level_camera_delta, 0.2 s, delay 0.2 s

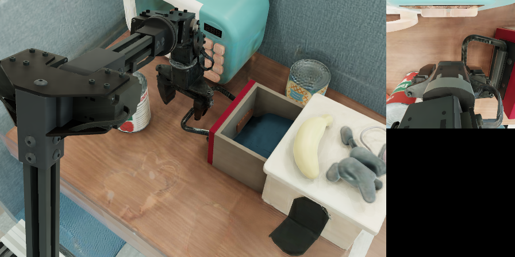R -14 563 437, 0 100 -3, 81 -2 -58, 49. Camera 597, 0 82 57, 100 0 0

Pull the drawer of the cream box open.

R498495507502500501501
